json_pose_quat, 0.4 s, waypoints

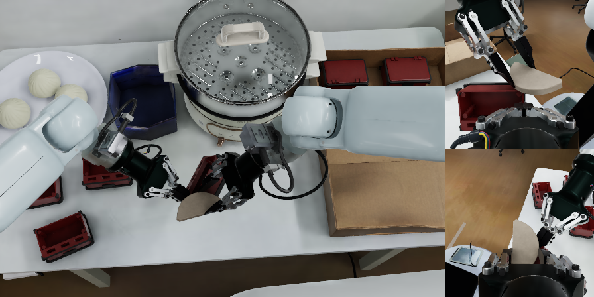R 366 31 191, -19 62 -76, 97 23 -5, 45. L 380 54 146, -37 -70 -62, -87 50 -4, 3. Camera 91 18 1094, 39 -3 -92, -8 -100 0
{"right": {"position": [0.366, 0.031, 0.191], "rotation": [0.284, -0.588, -0.732, -0.194], "gripper": 0.045}, "left": {"position": [0.380, 0.054, 0.146], "rotation": [0.369, 0.443, -0.782, 0.236], "gripper": 0.003}}

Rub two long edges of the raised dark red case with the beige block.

{"right": {"position": [0.415, 0.002, 0.190], "rotation": [0.281, -0.590, -0.732, -0.192], "gripper": 0.000}, "left": {"position": [0.381, 0.056, 0.145], "rotation": [0.368, 0.445, -0.782, 0.235], "gripper": 0.000}}
